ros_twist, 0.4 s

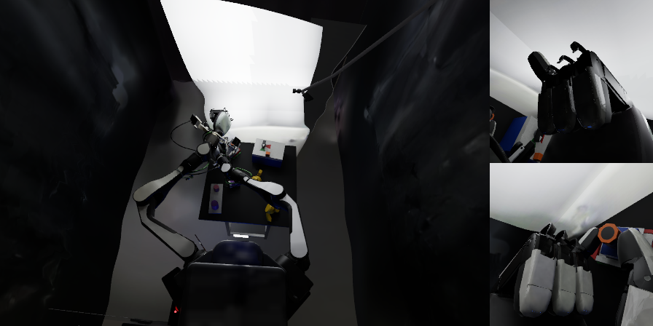R 633 92 90, 53 -41 -74, -63 -77 -3, 18, tips 40 93 66, 43 50 71, 23 74 5, 38 72 -10, 49 71 -26. L 632 185 302, 58 30 -76, 70 -66 27, 46, tips 33 -108 76, 34 -37 78, 17 -76 7, 31 -76 -4, 42 -80 -24. Camera -171 -5 1272, 51 2 -86, 4 -100 0

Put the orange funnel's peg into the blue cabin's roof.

right_twist: {linear: {x: 0.002, y: 0.005, z: 0.008}, angular: {x: -0.01, y: -0.02, z: 0.01}}
right_gripper: {position: 0.035}
right_thumb: {thumb_x: 0.000, thumb_y: 0.000, thumb_z: 0.000}
right_index: {index_x: 0.000, index_y: 0.000, index_z: 0.000}
right_middle: {middle_x: 0.000, middle_y: 0.000, middle_z: 0.000}
right_ring: {ring_x: 0.000, ring_y: 0.000, ring_z: 0.000}
right_little: {little_x: 0.000, little_y: 0.000, little_z: 0.000}
left_twist: {linear: {x: 0.000, y: 0.000, z: 0.000}, angular: {x: 0.00, y: 0.00, z: 0.00}}
left_gripper: {position: 0.052}
left_thumb: {thumb_x: 0.000, thumb_y: 0.000, thumb_z: 0.000}
left_index: {index_x: 0.000, index_y: 0.000, index_z: 0.000}
left_middle: {middle_x: 0.000, middle_y: 0.000, middle_z: 0.000}
left_ring: {ring_x: 0.000, ring_y: 0.000, ring_z: 0.000}
left_little: {little_x: 0.000, little_y: 0.000, little_z: 0.000}
